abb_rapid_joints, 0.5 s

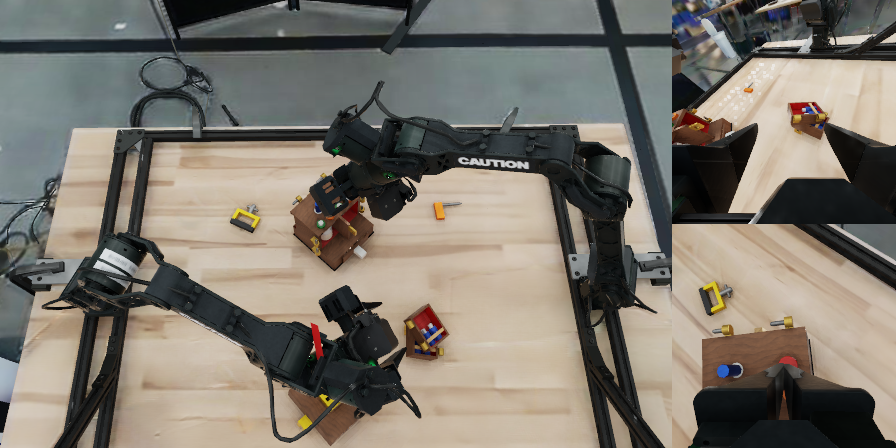R joints -19 116 97 -42 7 -148, 176 15 149, 27 43 -86, 64 -75 -17, 0. L joints -22 122 88 -19 -47 -28, -86 -57 123, 50 -65 -56, -86 -47 -23, 78. Camera -309 19 1022, 42 1 -91, -1 -100 -1
T_ROB_R: MoveAbsJ [-18.6,115.9,97.0,-41.8,7.0,-148.0], vmax, fine, tool0;
T_ROB_R: g_MoveTo 0.0;
T_ROB_L: MoveAbsJ [-22.5,122.1,88.0,-19.0,-46.6,-27.9], vmax, fine, tool0;
T_ROB_L: g_MoveTo 78.2;

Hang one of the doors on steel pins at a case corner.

T_ROB_L: MoveAbsJ [-23.2,130.9,99.3,-25.8,-49.1,-31.9], vmax, fine, tool0;
T_ROB_L: g_MoveTo 79.4;
